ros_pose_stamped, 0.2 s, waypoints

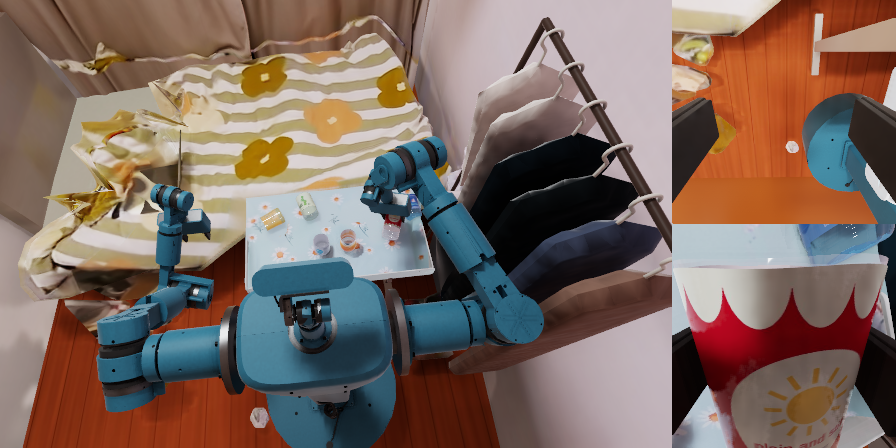R 491 -296 95, 3 -27 -96, -39 -89 24, 63. L 474 410 130, 4 -1 -100, 0 -100 1, 72. Camera -165 -43 1324, 47 -3 -88, -10 -99 -2
right_pose: {position: {x: 0.4914, y: -0.2957, z: 0.0948}, orientation: {x: 0.971, y: -0.194, z: 0.041, w: 0.130}}
right_gripper: {position: 0.0627}
left_pose: {position: {x: 0.4742, y: 0.4101, z: 0.1295}, orientation: {x: 1.000, y: 0.000, z: 0.018, w: 0.004}}
left_gripper: {position: 0.0720}

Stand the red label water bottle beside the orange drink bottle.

right_pose: {position: {x: 0.4861, y: -0.2826, z: 0.0995}, orientation: {x: 0.956, y: -0.200, z: 0.092, w: 0.192}}
right_gripper: {position: 0.0596}
left_pose: {position: {x: 0.4741, y: 0.4102, z: 0.1294}, orientation: {x: 1.000, y: 0.000, z: 0.018, w: 0.004}}
